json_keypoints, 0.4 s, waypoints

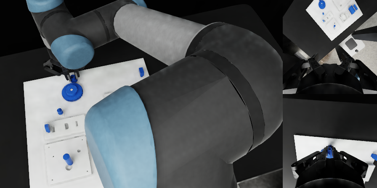R 672 55 47, -1 0 -100, 4 -100 0, 14. L 326 249 324, 1 1 -100, -69 -73 -2, 85. Camera 149 6 757, 48 -16 -86, -30 -95 1
{"right": {"points": [672.6, 55.1, 167.3, 670.9, 71.6, 47.3, 672.3, 37.6, 47.4]}, "left": {"points": [324.7, 247.5, 444.0, 289.5, 211.1, 323.2, 361.6, 287.3, 324.8]}}

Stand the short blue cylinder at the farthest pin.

{"right": {"points": [671.7, 55.2, 162.2, 668.4, 64.2, 42.2, 674.3, 45.0, 42.3]}, "left": {"points": [324.6, 247.5, 443.9, 289.5, 211.1, 323.1, 361.6, 287.4, 324.7]}}
